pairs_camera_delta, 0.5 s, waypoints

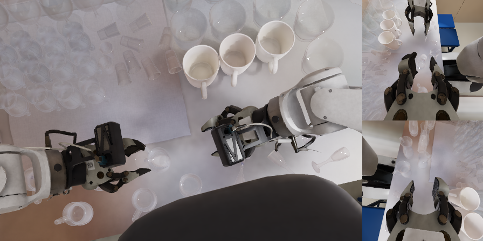R 61 41 838, -76 31 57, -34 -94 5, 48. L -74 75 774, 86 -8 50, 22 95 -22, 30. Camera 971, 0 -20 -98

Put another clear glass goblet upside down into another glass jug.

R: position x=+73 y=+13 z=+32 rotation rx=+33.1 ry=+5.8 rz=-40.5 grip=+1 | L: position x=-130 y=+81 z=-14 rotation rx=-5.1 ry=-23.2 rz=+0.2 grip=-30
